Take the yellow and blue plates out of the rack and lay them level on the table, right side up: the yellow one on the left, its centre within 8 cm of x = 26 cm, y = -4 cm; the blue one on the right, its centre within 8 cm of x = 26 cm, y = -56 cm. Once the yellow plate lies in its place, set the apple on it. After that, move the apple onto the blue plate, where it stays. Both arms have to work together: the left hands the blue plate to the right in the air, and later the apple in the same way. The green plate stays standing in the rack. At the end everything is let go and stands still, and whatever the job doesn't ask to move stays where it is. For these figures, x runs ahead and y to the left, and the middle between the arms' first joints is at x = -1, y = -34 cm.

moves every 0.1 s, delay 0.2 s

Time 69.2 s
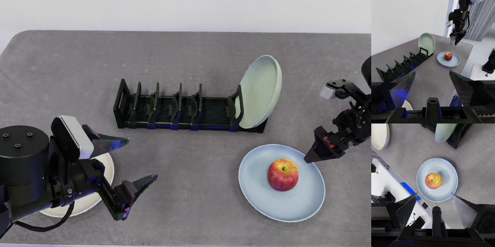C552 R567622325456590494575540552084 L481603312573543553559499419085

hold
hold
hold
hold
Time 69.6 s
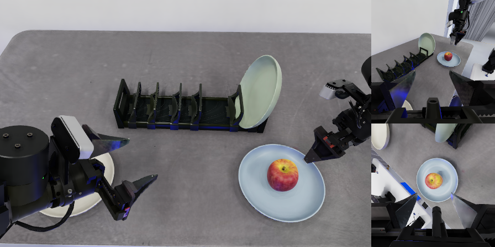C552 R567622325456590494575540552084 L481603312573543553559499419085

hold
hold
hold
hold
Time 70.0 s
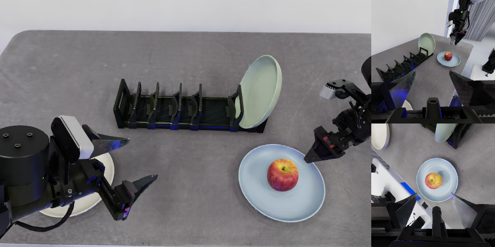C552 R567622325456590494575540552084 L481603312573543553559499419085

done
